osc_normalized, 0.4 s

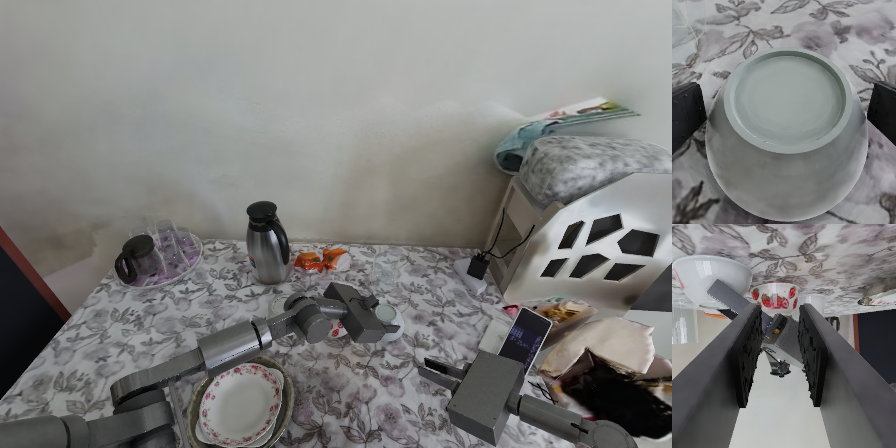R 431 -205 105, 60 69 -41, -74 67 6, 20. L 618 -136 46, 38 -70 -61, -88 -48 1, 94. Base. Camera 56 1 798, 79 0 -61, 0 -100 0

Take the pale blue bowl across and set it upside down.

[0.000, 0.000, 0.000, 0.000, 0.000, 0.000, 0.57, -0.012, -0.017, 0.013, -0.016, -0.010, -0.011, -1.00, 0.000, 0.000, 0.000]
